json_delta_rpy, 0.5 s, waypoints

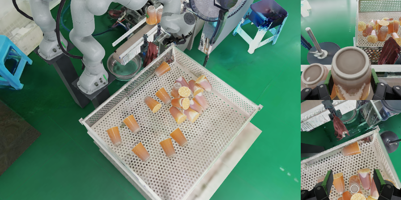R 431 -512 208, 13 37 -92, 91 -40 -3, 81. L 608 -192 138, 3 -88 -47, -100 -3 -2, 72. Camera -459 -1096 1399, 36 30 -88, 65 -76 0

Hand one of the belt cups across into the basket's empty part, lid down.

{"right": {"position": {"x": 4.4, "y": 12.6, "z": 6.3}, "rotation": {"roll": 4.3, "pitch": -1.1, "yaw": 3.9}, "grip": 0.92}, "left": {"position": {"x": -39.2, "y": -37.4, "z": 63.1}, "rotation": {"roll": 1.9, "pitch": 1.2, "yaw": -2.8}, "grip": 0.35}}
